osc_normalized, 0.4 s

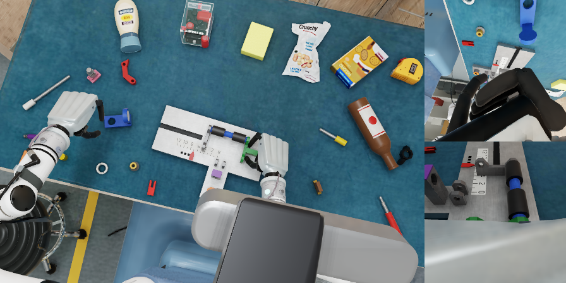R 398 -61 31, 7 76 -65, 100 -10 -1, 25, tips -30 81 134, -35 121 133, -30 80 72, -46 83 67, -64 89 60. L 359 313 189, -5 -57 -82, 99 7 -11, 24, tips 34 81 133, 39 121 132, 32 81 71, 49 85 65, 65 90 57. Camera 194 1 1125, 19 4 -98, 20 -98 0

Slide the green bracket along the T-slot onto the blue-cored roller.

[0.000, 0.000, 0.000, 0.000, 0.000, 0.000, 0.42, 0.000, 0.000, 0.000, 0.000, 0.000, 0.000, 0.000, 0.000, 0.000, 0.000, 0.000, 0.000, 0.000, 0.000, 0.000, -0.086, 0.270, -0.002, -0.011, -0.088, 0.026, 0.38, 0.000, 0.000, 0.000, 0.000, 0.000, 0.000, 0.000, 0.000, 0.000, 0.000, 0.000, 0.000, 0.000, 0.000, 0.000]
